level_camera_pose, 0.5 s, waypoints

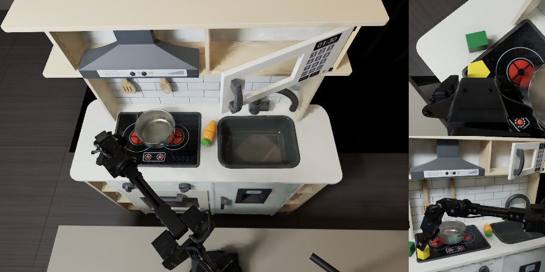R -280 667 298, -30 91 29, 66 -2 75, 52. Camera 736, -3 89 46, 100 4 0
R430667324470591529566498575052

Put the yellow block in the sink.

R426677328469590529567500574052
